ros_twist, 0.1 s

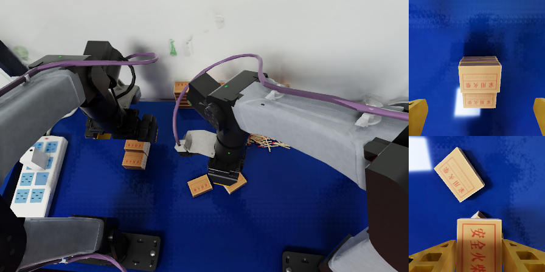R 185 4 71, -13 11 -99, 98 -11 -14, 35. L 242 234 91, 9 0 -100, 1 -100 0, 92. Camera -12 -13 619, 45 11 -89, 11 -99 -7

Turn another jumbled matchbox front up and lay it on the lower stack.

right_twist: {linear: {x: 0.033, y: -0.029, z: 0.052}, angular: {x: -0.06, y: 0.71, z: -1.71}}
right_gripper: {position: 0.025}
left_twist: {linear: {x: 0.002, y: -0.034, z: 0.012}, angular: {x: -0.17, y: -0.08, z: 0.22}}
left_gripper: {position: 0.092}
